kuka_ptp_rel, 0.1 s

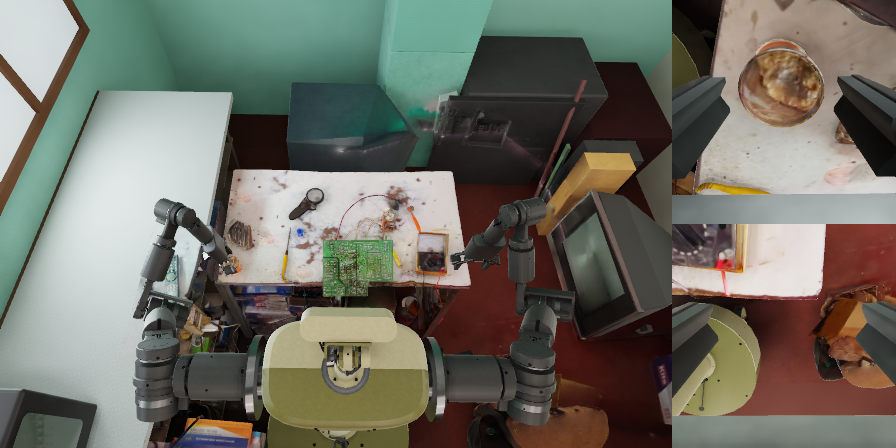R joints -51 60 87 -105 41 139 16, 399 -423 136, 0 0 -100, 0 -100 0, 78. L joints -121 -68 110 -93 141 -109 45, 445 384 58, 5 -15 -99, 94 35 -1, 64. Camera -141 26 1375, 49 -1 -87, 1 -100 1

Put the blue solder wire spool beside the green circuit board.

L: PTP_REL {A1 -1.00, A2 -0.03, A3 -0.02, A4 -0.02, A5 -0.46, A6 -1.17, A7 -0.46}
L: GRIP(65.5)
